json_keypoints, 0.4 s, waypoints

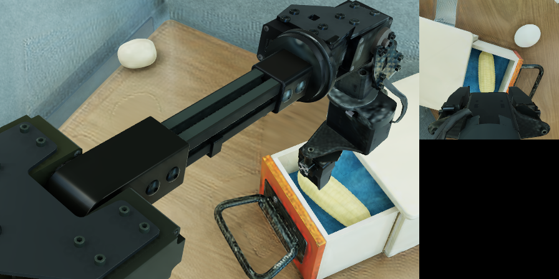R 354 -54 144, 7 -2 -100, -97 25 -7, 55. Camera 4 -148 602, 51 35 -79, 56 -83 0
{"arm": {"points": [346.1, -52.1, 263.3, 390.3, -63.6, 146.2, 317.9, -45.0, 141.0]}}

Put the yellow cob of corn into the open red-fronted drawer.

{"arm": {"points": [345.9, -51.2, 267.9, 391.4, -62.6, 151.1, 317.9, -44.5, 145.4]}}
